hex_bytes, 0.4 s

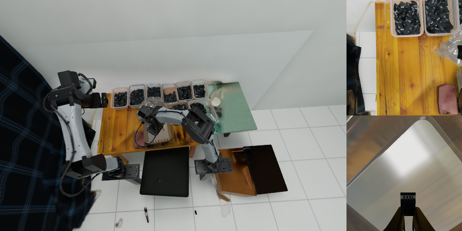R -130 910 400, -13 99 8, 54 0 84, 11. L -389 629 431, -6 86 51, 100 3 8, 98. Camera 1428, -2 87 49, 100 2 0

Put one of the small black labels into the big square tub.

7CC8048B180D7F57F9F0A800800800800800800000
